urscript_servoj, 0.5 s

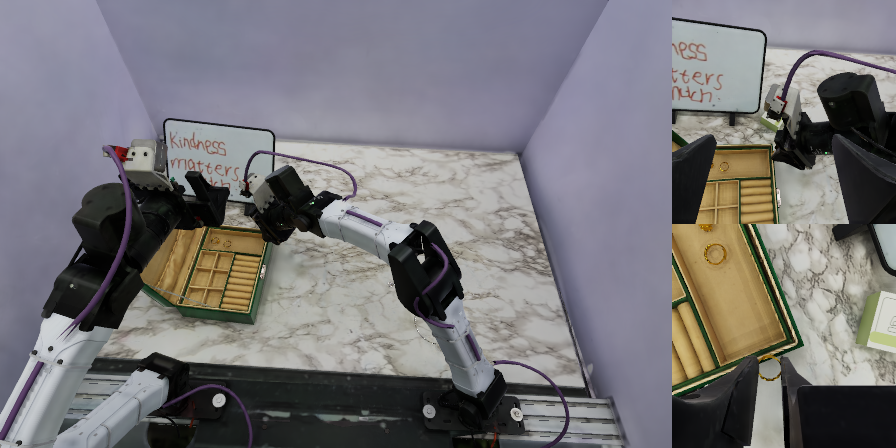R joints 49 131 109 -22 -12 -10, 368 158 92, 30 66 -69, 90 -43 -3, 19. L joints -16 42 58 -23 -3 -14, 274 231 364, 97 -21 -14, -18 -96 23, 87. Camera -159 -5 900, 57 0 -82, 4 -100 3
servoj([0.8547, 2.2853, 1.8969, -0.3850, -0.2022, -0.1828]) # right
rq_move(200) # right
servoj([-0.2712, 0.7264, 1.0132, -0.4088, -0.0443, -0.2496]) # left
rq_move(0) # left

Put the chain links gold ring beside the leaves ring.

servoj([0.9089, 2.4912, 2.2747, -0.4909, -0.3094, -0.2996]) # right
rq_move(218) # right
